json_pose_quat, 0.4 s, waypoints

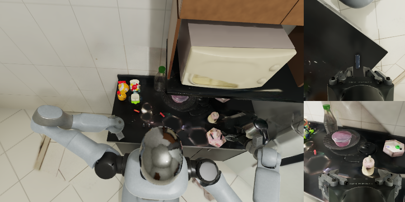R 294 -462 240, 73 32 -61, 38 -92 -3, 102. L 296 299 65, 24 17 -96, -59 81 0, 27. Camera -113 34 1262, 49 1 -87, 6 -100 2
{"right": {"position": [0.294, -0.462, 0.240], "rotation": [0.101, -0.880, -0.167, -0.432], "gripper": 0.102}, "left": {"position": [0.296, 0.299, 0.065], "rotation": [0.139, -0.306, 0.941, 0.043], "gripper": 0.027}}

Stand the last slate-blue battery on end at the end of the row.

{"left": {"position": [0.300, 0.303, 0.010], "rotation": [0.139, -0.310, 0.939, 0.048], "gripper": 0.028}}
